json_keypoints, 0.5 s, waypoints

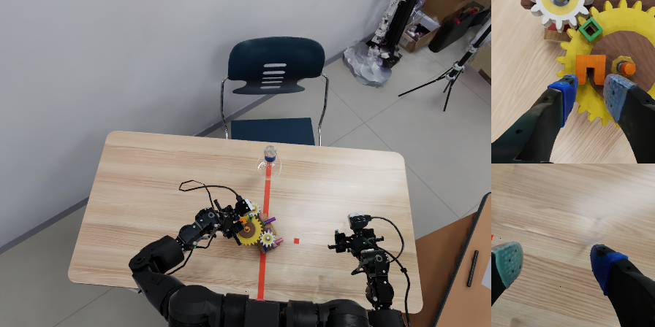R 299 -251 151, 62 16 -77, 24 -97 0, 50. L 309 89 107, 27 -42 -87, -82 -57 2, 21. Camera -28 50 1249, 44 3 -90, 9 -100 1
{"right": {"points": [224.5, -270.4, 242.6, 290.7, -217.6, 150.8, 307.7, -285.1, 150.6]}, "left": {"points": [276.7, 138.7, 210.9, 292.5, 77.1, 107.1, 326.2, 100.5, 106.4]}}

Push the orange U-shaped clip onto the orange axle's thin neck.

{"right": {"points": [225.4, -270.0, 243.4, 291.6, -216.8, 151.7, 308.5, -285.1, 151.2]}, "left": {"points": [281.7, 143.8, 213.7, 309.4, 89.0, 110.1, 325.6, 100.8, 110.1]}}
